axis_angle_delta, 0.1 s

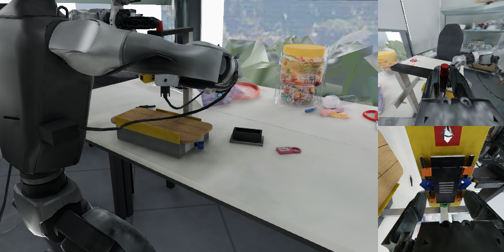R 278 -60 201, 21 98 2, 1 -2 100, 64. L 250 -56 304, 36 -93 0, -93 -36 2, 17. Camera -289 -607 359, 71 59 -38, 64 -77 0

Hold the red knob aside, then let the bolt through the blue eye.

right position: 0.0 0.0 0.0; gripper: 2.3
left position: -0.1 0.6 0.0; rotation: -0.09 0.24 -0.97 0.5; gripper: 1.2
